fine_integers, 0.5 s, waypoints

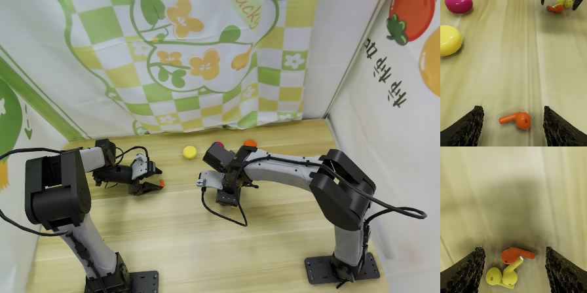R 240 3 25, 3 19 -98, 97 -22 -1, 57. L 309 218 33, 5 -82 -57, -100 -6 1, 57. Camera -86 36 855, 53 -3 -85, -8 -100 -1
23981,322,2487,-23477,-18675,-2201,5719,30920,21754,3272,17057,-15924,8781,5732

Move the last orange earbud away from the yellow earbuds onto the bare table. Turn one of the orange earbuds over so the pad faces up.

24129,20,1512,-23719,-18858,-1906,5716,30707,21434,1519,16987,-15978,8783,5755
